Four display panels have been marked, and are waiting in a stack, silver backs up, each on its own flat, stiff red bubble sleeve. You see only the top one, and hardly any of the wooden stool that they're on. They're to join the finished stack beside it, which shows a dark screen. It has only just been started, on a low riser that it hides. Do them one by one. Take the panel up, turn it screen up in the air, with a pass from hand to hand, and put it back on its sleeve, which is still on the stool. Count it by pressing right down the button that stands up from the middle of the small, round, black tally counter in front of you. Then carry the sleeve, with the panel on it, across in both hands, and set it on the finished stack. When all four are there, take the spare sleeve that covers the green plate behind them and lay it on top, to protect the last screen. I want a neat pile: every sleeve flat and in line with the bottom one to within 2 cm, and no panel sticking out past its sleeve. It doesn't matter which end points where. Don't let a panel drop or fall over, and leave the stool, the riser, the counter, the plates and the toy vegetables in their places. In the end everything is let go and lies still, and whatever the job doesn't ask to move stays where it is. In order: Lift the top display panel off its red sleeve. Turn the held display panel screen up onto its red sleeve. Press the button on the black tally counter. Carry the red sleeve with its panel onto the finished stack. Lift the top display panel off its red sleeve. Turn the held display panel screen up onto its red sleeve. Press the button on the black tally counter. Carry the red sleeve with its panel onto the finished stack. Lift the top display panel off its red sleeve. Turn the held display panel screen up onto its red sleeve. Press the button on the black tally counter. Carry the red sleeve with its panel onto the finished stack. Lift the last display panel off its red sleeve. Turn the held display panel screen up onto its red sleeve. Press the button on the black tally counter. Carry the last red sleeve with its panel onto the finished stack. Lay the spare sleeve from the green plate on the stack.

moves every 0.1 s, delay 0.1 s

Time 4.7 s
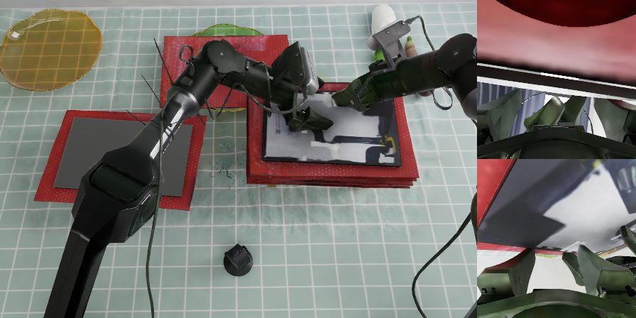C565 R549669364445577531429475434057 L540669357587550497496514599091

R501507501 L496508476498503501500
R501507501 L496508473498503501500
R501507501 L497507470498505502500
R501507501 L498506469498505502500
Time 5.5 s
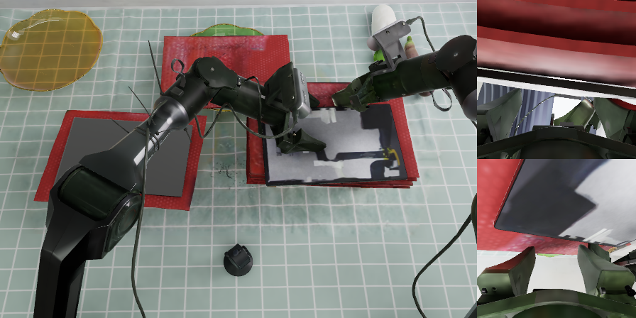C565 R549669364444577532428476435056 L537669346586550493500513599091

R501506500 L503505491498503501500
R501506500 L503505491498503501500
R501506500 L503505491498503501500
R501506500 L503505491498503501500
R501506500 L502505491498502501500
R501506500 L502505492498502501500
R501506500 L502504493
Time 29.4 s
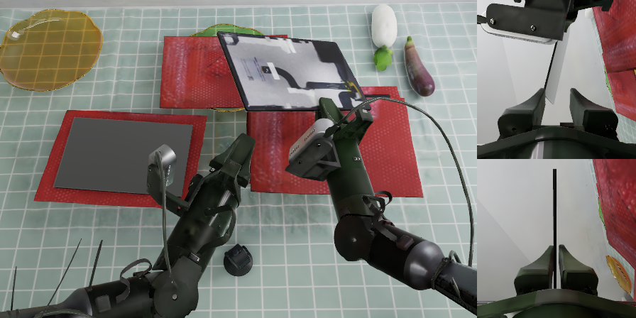C565 R533645343486507599454588487006 L501635317544508590478597503030

R503479491498503562496 L471551444493529494500
R504480490497504563496 L479563450487526499500
R505483490496504563496 L484571456482523504500
R505488489495504563496 L493576465478518510500
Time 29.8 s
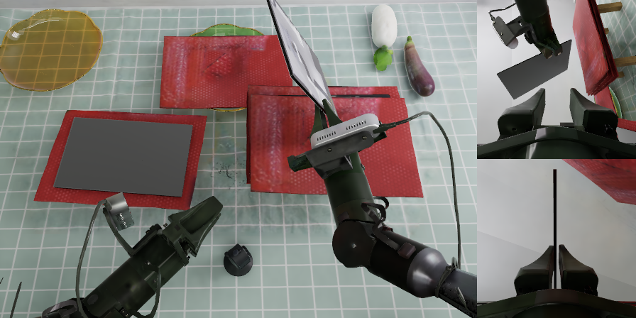C565 R533643340486507599410540485006 L492649299571508570486599503030

R505491489495504563496 L498579472475514515500
R505496488495504562496 L500564482479509514500
R504498487494505561496 L499551490483505513500
R504502487493505561496 L497535496489501509500
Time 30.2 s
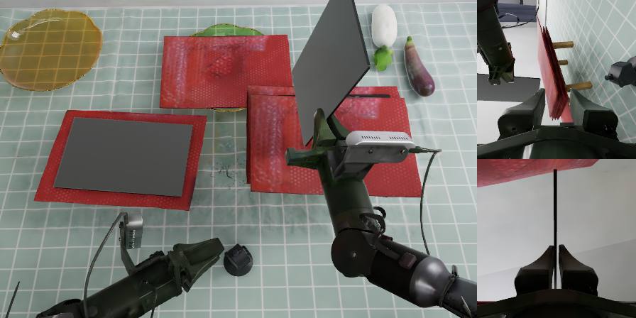C565 R532644337487509599404472490006 L493667290580529553474596487030

R504505487492506560496 L495523499492499506500
R505510486492507560496 L494516501495497503500
R504513486491508559496 L494514502495497503500
R504516486491509556496 L494513502496497503500
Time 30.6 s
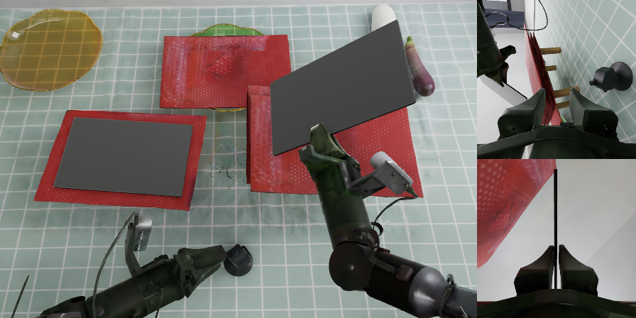C565 R532649332487514598442418504006 L493671288580534549470594483030

R504519487491509552496 L494513502496497503500
R504514490494507538496 L494511502496497502500
R503509493497506525496 L495509501497498502500
R503501497500504512496 L497505501
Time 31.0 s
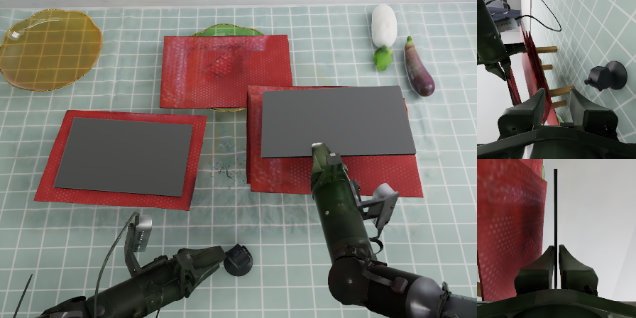C565 R533656328487521597493402520006 L492673289579537550468593481030

R503496499503502505496 L498503500
R503494500504501501496 L499501500
R503494500504501499496
R502493500504501498496
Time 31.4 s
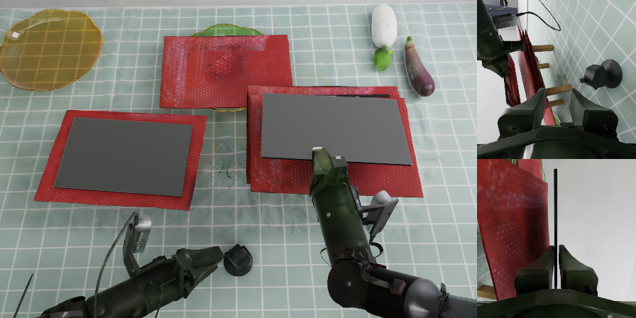C565 R533658328488522597502403523006 L492674289578538550468592479030

R502493500505501498496
R502494501504501498496
R501496501
R500498500
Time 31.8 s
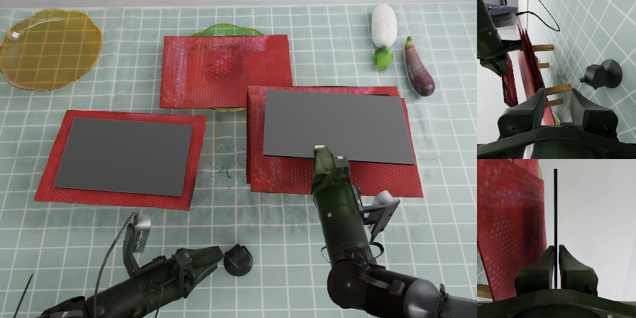C565 R534657328489519598502402520006 L491674289578538550468592479030

hold
hold
hold
hold
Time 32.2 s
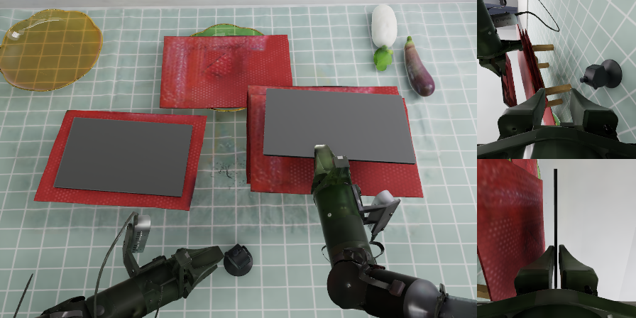C565 R534656328489519598501402519006 L491674289578538550468592479030

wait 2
R500504500
R500508500
R500515499499499500496
R500521499
R500519499
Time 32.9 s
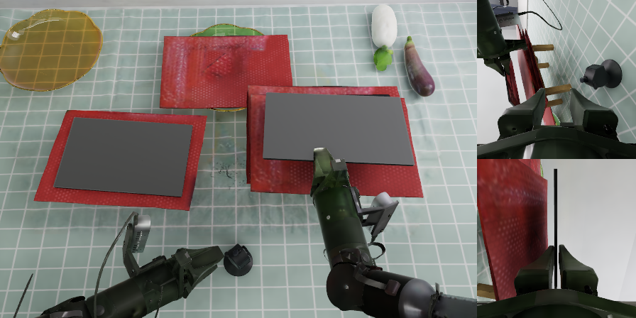C565 R534660328489519597499402519006 L491674289578538550468592479030

R500515500
R501508500498500502523
R501504501496500502523
R501505501487498503516
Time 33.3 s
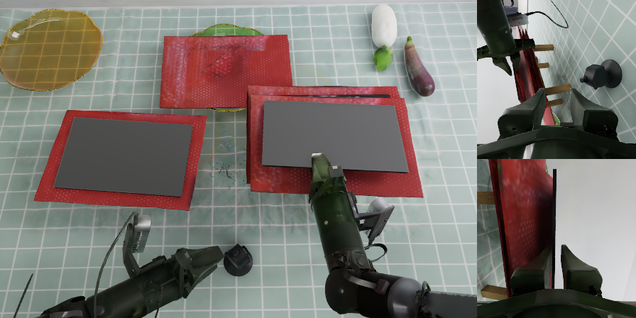C565 R533664327488520597499402520018 L491674289578538550468592479030

R500507501478497504500
R500508501475497505500
R499509499475497505500
R499508495482498505500
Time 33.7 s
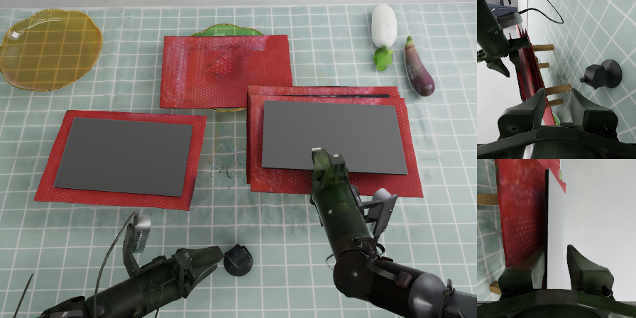C565 R534664328485536592498407536027 L491674289578538550468592479030

R498506491488499505500
R498504486493500505500 L504501502
R498502483495499505500 L507503505
R498499479496499505500 L516506511
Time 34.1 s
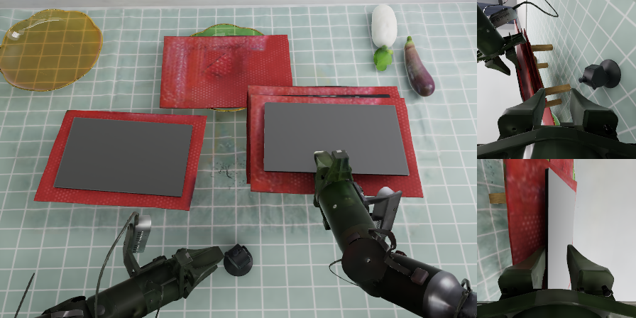C565 R534665326484545588499411546027 L492675289577540550467592478030

R500497477497499504500 L525505516502500497500
R504494479500498505500 L531505520503500496500
R508493482504496506500 L532506520503500496500
R513495486507493508505 L525509516503500496500
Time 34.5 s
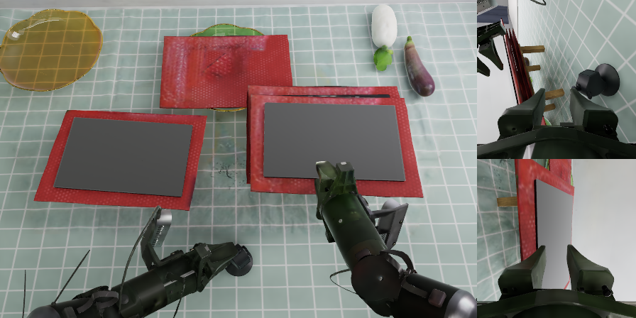C565 R535662320481543588500410544027 L498682293576543549464590476030

R514495489509490509505 L517512512503499496500
R517495490509488510506 L510513507503500497500
R518497489508487510500 L506514504503500498500
R520500487504489506505 L503514501
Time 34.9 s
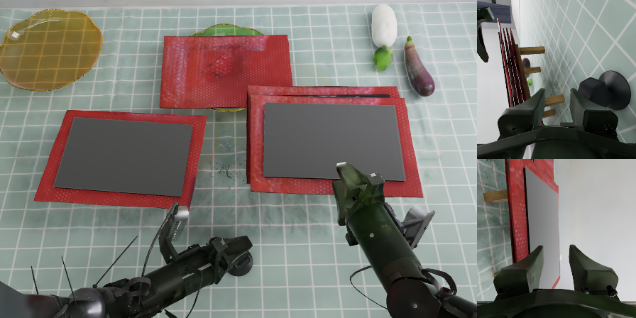C565 R542658318471528592504405530034 L503686297577539550467592478030

R522503486501492502500 L500514500
R520507488498495498500 L497513498
R519510490495498496500 L495512497498499504500
R513511493494500497500 L495503496497499505500
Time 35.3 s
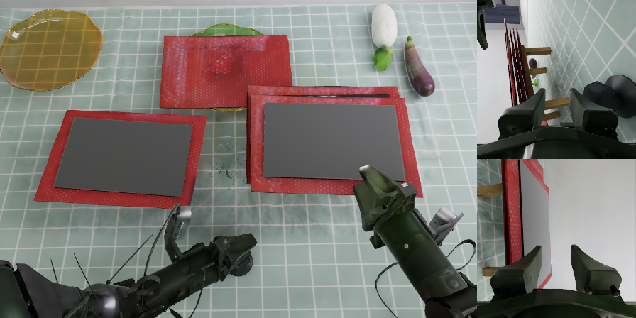C565 R549655315462519590503403522038 L505686298579534551471594481030

R510512495494501498500 L495494496497500505500
R507511497494502500500 L497477497499498501500
R506510499494503501500 L501461500502496497500
R506510499494503501500 L514449507506490491500
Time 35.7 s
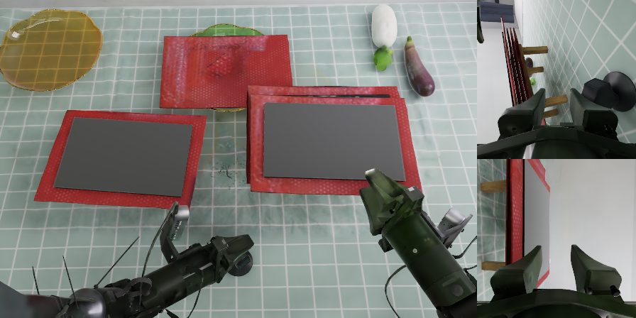C565 R550655313461520590500402522038 L503684297577538551468592479030

R506509500495503502500 L525443513509485486500
R505507500496503502500 L539451521508477486500
R503504500497502501500 L547460527507470488500
R502503499 L547481530502464493500
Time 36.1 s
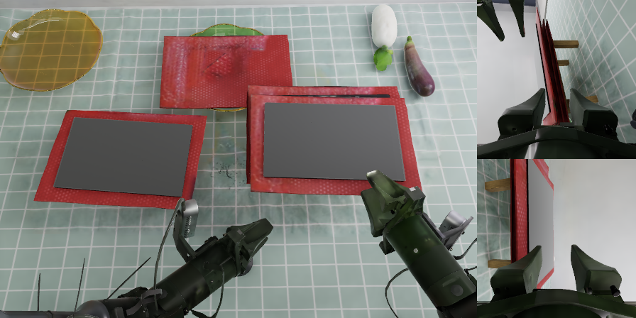C565 R552657313462523590501403525038 L514669300571525565483597481030

L542497530498460497500
L528510524494462500500
L518517519492465502500
L506514511493476502500
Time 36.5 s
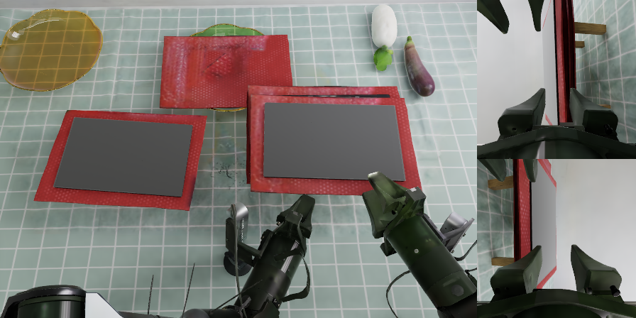C565 R552657313463525590501404527038 L529669310540525588496597475030

L500509505495485502500
L498502501498493501500
L499498499500496501500
L500496498
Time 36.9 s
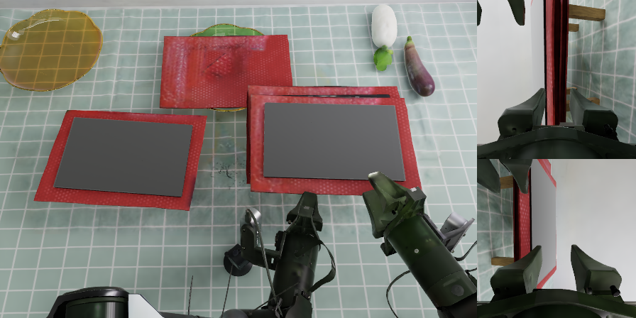C565 R552657313464524590501404527038 L529673312525531592499595469030

L500496498
L500496498
L500496498
L501497498
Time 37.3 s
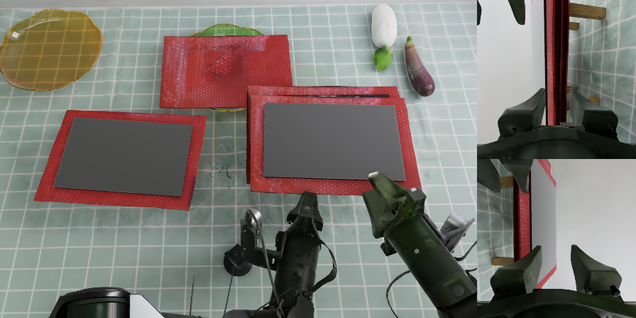C565 R552657313464524590501404527038 L529672312523530592498595469030

L500498499
hold
hold
hold
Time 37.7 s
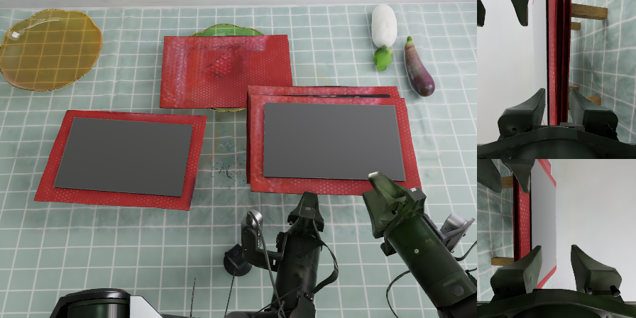C565 R552657313463524590501404527038 L529672312523530593499595470030

L501501502
L501501504
L502501510
L503502516
L504503521
L505503523
L506503519
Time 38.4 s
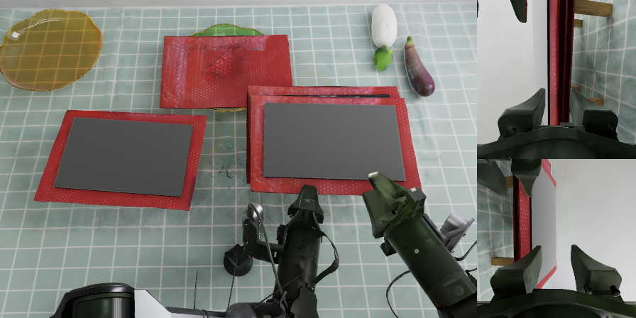C565 R552657313463524590501404527038 L530673316521530593499595469030

L506502515500503500500
L505496509500503500500
L504491505
L504481503502502500495
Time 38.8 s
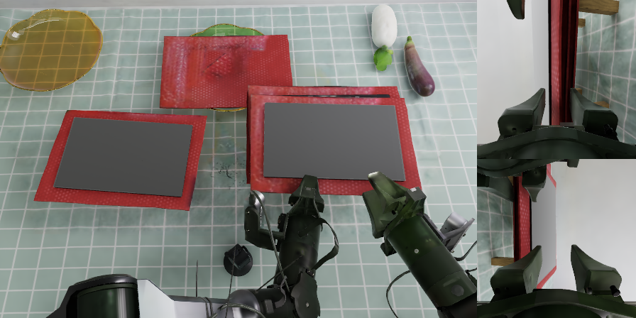C565 R552657313463524590501404527038 L530673320522530593498595469030

L503472502502502499495
L501466503502501498494
L500464504502501498500
L500469504502501497500
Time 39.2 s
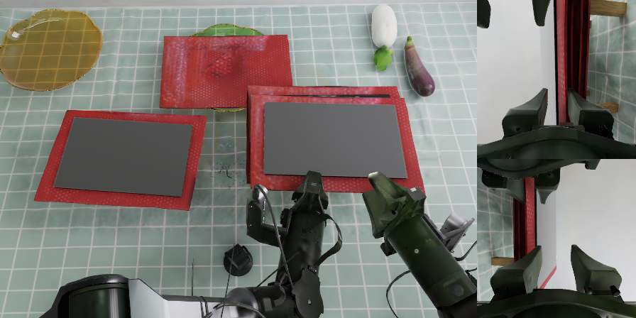C565 R552657313463524590501404527038 L531668320523529593496596471023

L500475504502501497500
L500483504501500497477
R500500501 L500487503501500498477
R498501505 L500488503501500497491
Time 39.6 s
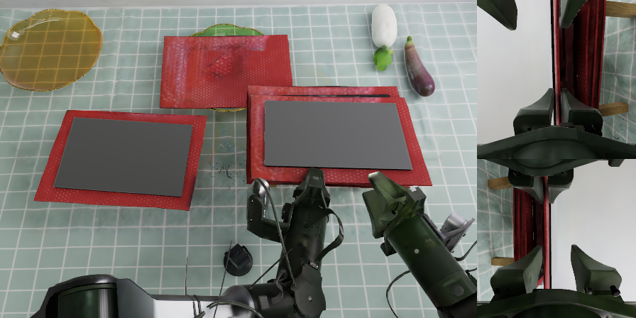C565 R552657313463524590501404527038 L531663321523528593497596472006

R497501509 L499490503
R494502515 L499489503
R492501520 L499487503
R492501519 L499488503
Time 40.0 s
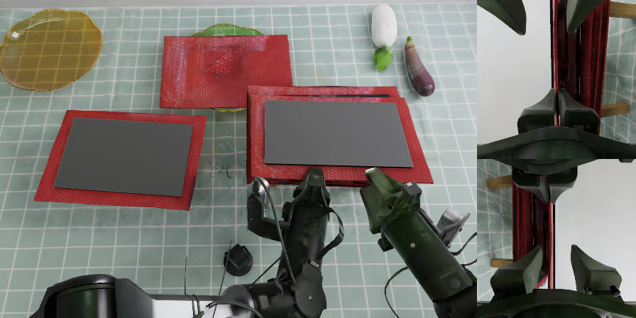C565 R551658316464526590501404528038 L531662321523527593497596472003

R494500515 L500490502
R496500509502500501462 L500491502
R498500505501500501462 L500492502
R499499503501500500477 L500492501
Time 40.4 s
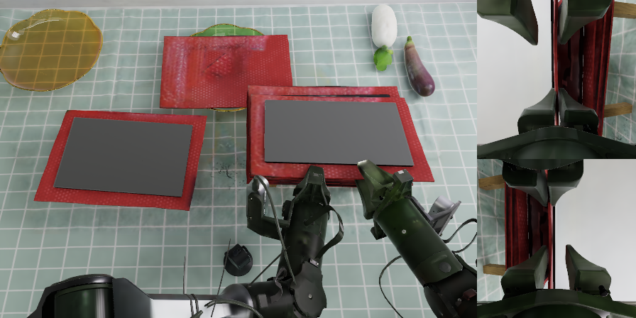C565 R550659320463525590501404528014 L531661321523527594498596473003

R499497502 L500495500
R499498502 L500495500
R500498502 L500496500
R500498502 L501497500
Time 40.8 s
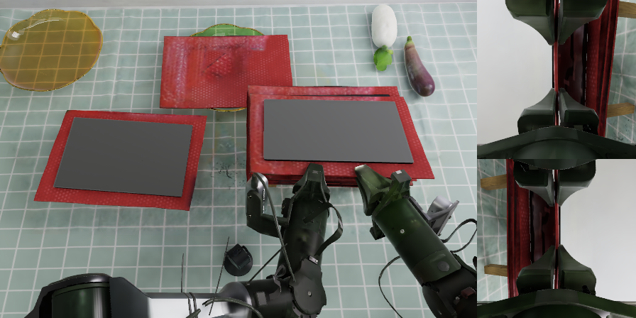C565 R549659320463526590501404528003 L531660322523527593499596472003

R500497501 L501497500
R499497501 L501497500
R499495501 L501495500
R499493501 L501494500
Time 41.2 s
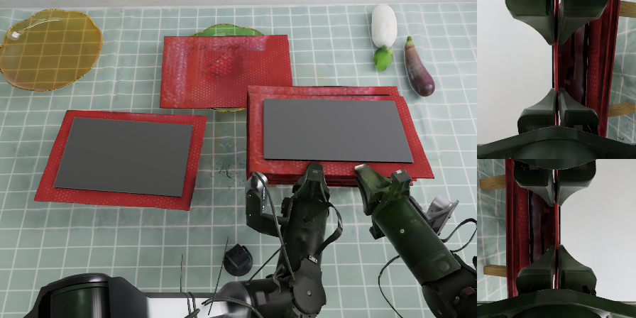C565 R549659320463525590501404527003 L531660322523527594498596473003

R500488502 L501489501
R500485502 L501485501
R501486501499500500498 L502485500
R502487500 L503487500
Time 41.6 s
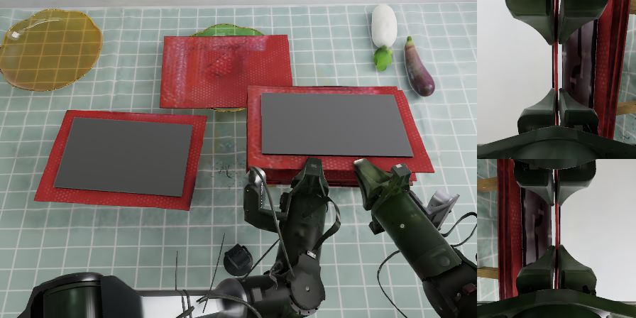C565 R548656321463524590501404527003 L530656323522526594498596473003

R502493500 L504492499
R502497499 L504496498
R503500499 L504499498
R503500499 L504500498
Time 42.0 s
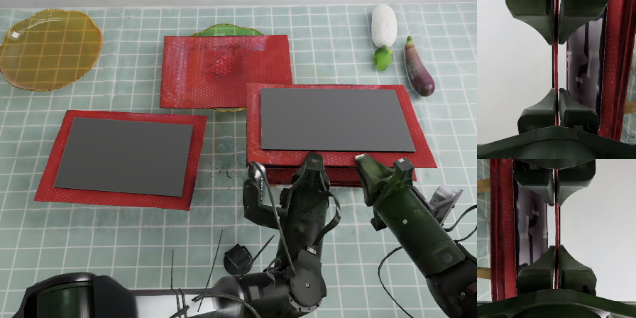C565 R548653322462524589501404527003 L530654323522526594498596473003

R503500499 L504500498
R503500499 L504500498
R502501499 L504500498
L503500499
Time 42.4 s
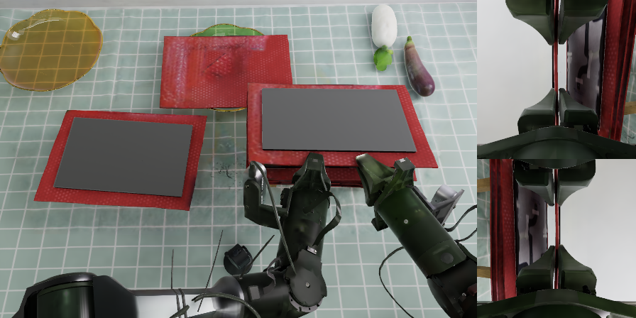C565 R549653322463525589501404527003 L530653323523526594499596473003

L502500499
hold
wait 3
R498500500 L499499499
R497499501 L497498500
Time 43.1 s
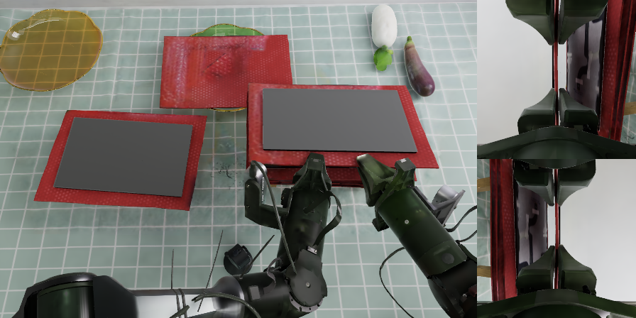C565 R549653322463525589501404527003 L531653323523527594499596473003

R490496502501501500498 L489496501
R483493503 L482493502
R469490505 L468492504501501500497
R459488506503501500498 L457492507
